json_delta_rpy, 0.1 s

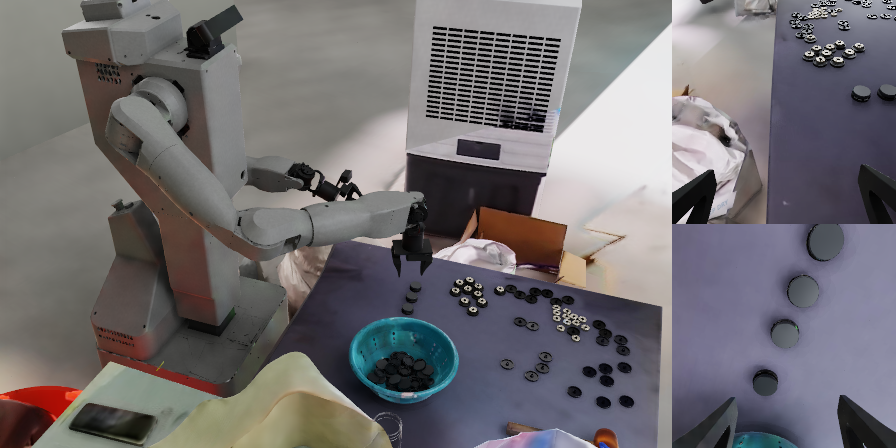R 671 1 139, 0 0 -100, 92 39 0, 60. L 442 248 142, 92 -1 -38, -2 -100 -2, 89. Camera 977 -1451 1307, -28 78 -56, 94 34 0

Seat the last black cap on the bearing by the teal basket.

{"done": true}
